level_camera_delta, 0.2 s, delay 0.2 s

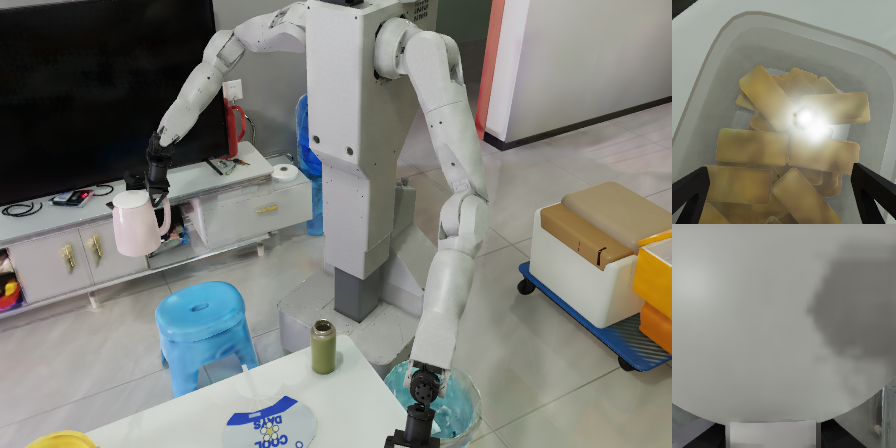R -612 1062 1684, -26 96 -11, -41 0 91, 32. L 166 1206 763, -14 84 -52, -97 -1 25, 89. Base. Camera 1270, 0 56 83, 100 0 0

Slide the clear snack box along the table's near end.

R500500500500500500468 L515500480500500500501 B500500500
